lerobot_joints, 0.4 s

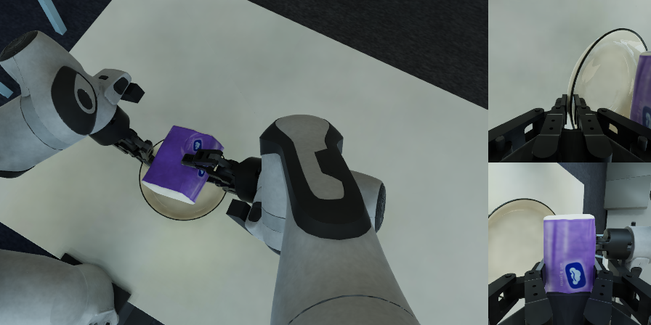R joints 16 -7 18 -151 93 127 87, 316 133 212, -11 86 -49, -5 49 87, 48. L joints 22 -17 -7 -167 -41 136 1, 304 263 114, 2 -44 -90, 5 -90 44, 8. Camera 145 -58 924, 29 17 -94, 50 -87 0
{"right_j1.pos": 16.2, "right_j2.pos": -6.6, "right_j3.pos": 17.7, "right_j4.pos": -150.8, "right_j5.pos": 93.5, "right_j6.pos": 127.3, "right_j7.pos": 87.4, "right_grip.pos": 57, "left_j1.pos": 21.6, "left_j2.pos": -16.7, "left_j3.pos": -6.7, "left_j4.pos": -166.9, "left_j5.pos": -41.3, "left_j6.pos": 135.8, "left_j7.pos": 1.2, "left_grip.pos": 9}

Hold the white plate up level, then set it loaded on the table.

{"right_j1.pos": 16.5, "right_j2.pos": -6.9, "right_j3.pos": 17.1, "right_j4.pos": -151.3, "right_j5.pos": 93.6, "right_j6.pos": 127.0, "right_j7.pos": 86.8, "right_grip.pos": 11, "left_j1.pos": 21.6, "left_j2.pos": -16.7, "left_j3.pos": -6.7, "left_j4.pos": -166.9, "left_j5.pos": -41.3, "left_j6.pos": 135.8, "left_j7.pos": 1.2, "left_grip.pos": 0}
